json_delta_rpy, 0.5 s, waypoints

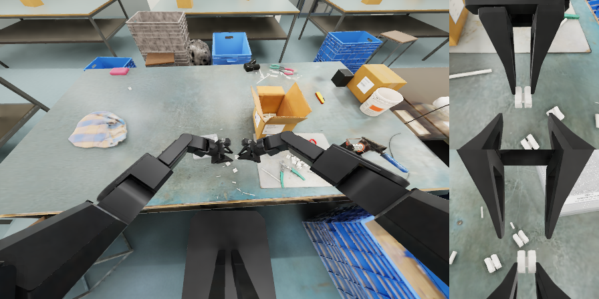R 503 -54 75, -1 77 -63, 100 1 -1, 15. L 501 -8 81, -1 -82 -58, -100 1 1, 41. Base. Camera 218 23 637, 50 0 -86, -1 -100 0

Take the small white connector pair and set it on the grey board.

{"right": {"position": {"x": 7.6, "y": -69.9, "z": -9.8}, "rotation": {"roll": -0.4, "pitch": -0.5, "yaw": -6.1}, "grip": 0.00}, "left": {"position": {"x": -19.1, "y": 73.3, "z": 8.6}, "rotation": {"roll": 2.2, "pitch": 0.5, "yaw": 7.0}, "grip": 0.49}}
